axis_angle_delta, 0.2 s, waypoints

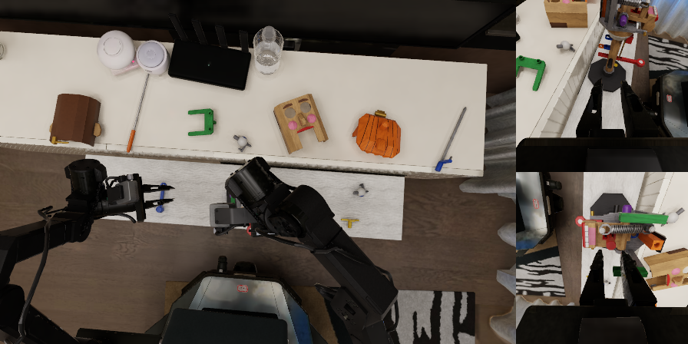R 342 -23 190, -3 26 -97, 99 12 0, 19. L 352 172 118, 19 -91 -36, -96 -25 12, 23. Camera 384 -34 870, 5 1 -100, 8 -100 -1

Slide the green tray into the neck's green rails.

right position: 0.0 0.0 0.0; gripper: 1.9
left position: 2.2 -0.7 -1.6; rotation: 0.39 0.74 0.55 9.1; gripper: 2.7
